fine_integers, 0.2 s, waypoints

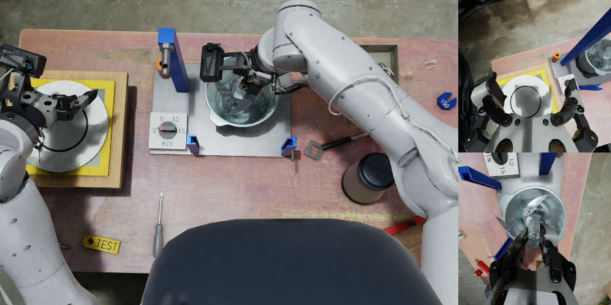R 505 0 171, 1 34 -94, 100 -4 -1, 22. L 459 349 267, 78 -20 -59, -26 -97 -1, 121. Camera 188 23 1067, 17 0 -98, 3 -100 0
50469,-6,17065,-20794,-19860,-3585,2214,45928,34928,26749,26853,-3637,13602,12060

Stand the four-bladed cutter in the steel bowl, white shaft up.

50462,-14,16263,-20767,-19798,-3572,0,45928,34928,26749,26853,-3637,13602,12060
